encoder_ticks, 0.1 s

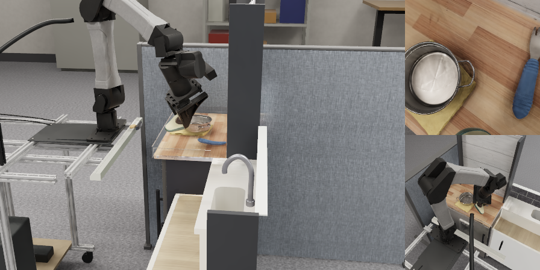R joints -24 86 55 -52 -30 -53, 245 -50 68, 30 41 -86, 55 -81 -20, 47. Camera 474 -1363 513, -12 93 -35, 99 13 0
1775,3023,2675,1452,1709,1445,47

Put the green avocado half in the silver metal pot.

1884,2958,2649,1509,1738,1669,4
